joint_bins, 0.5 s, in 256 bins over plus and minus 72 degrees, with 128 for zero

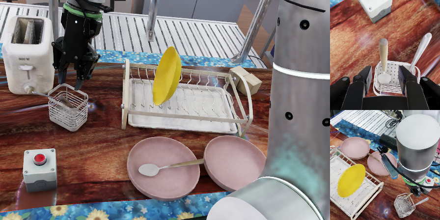R joints 21 -26 7 89 13 15 55, 523 250 185, -27 16 -95, 51 86 0, 36. Camera -128 232 732, 68 -28 -68, -19 -96 20

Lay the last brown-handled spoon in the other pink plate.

129 127 128 131 128 132 128 96
